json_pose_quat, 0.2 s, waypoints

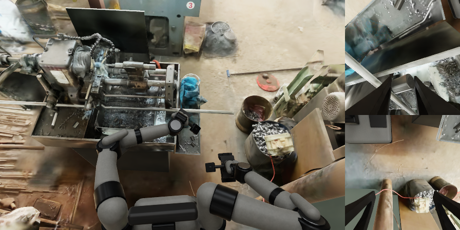R 216 -292 144, 13 7 -99, 99 0 13, 89. L 470 -87 178, 25 7 -97, -78 60 -16, 33. Camera -38 -24 1223, 47 -3 -88, -6 -100 0
{"right": {"position": [0.216, -0.292, 0.144], "rotation": [0.020, 0.703, 0.707, 0.069], "gripper": 0.089}, "left": {"position": [0.470, -0.087, 0.178], "rotation": [0.126, -0.446, 0.886, -0.026], "gripper": 0.033}}

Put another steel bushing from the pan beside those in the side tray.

{"right": {"rotation": [0.020, 0.704, 0.707, 0.069]}, "left": {"position": [0.461, -0.134, 0.150], "rotation": [0.108, -0.515, 0.850, -0.032], "gripper": 0.000}}
